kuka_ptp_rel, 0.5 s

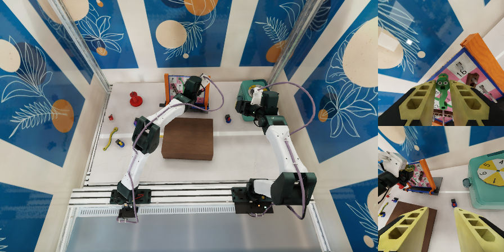R joints -1 72 62 -25 -20 10, 380 -258 256, 77 31 -55, 14 -93 -34, 43. L joints -36 134 117 -5 -26 35, 576 -31 218, 93 -13 -34, -34 -67 -66, 23. Camera -146 7 973, 50 0 -87, -2 -100 -1

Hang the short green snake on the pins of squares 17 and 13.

R: GRIP(44.1)
L: PTP_REL {A1 0.17, A2 0.79, A3 0.98, A4 -0.16, A5 0.17, A6 0.07}
L: GRIP(0.0)
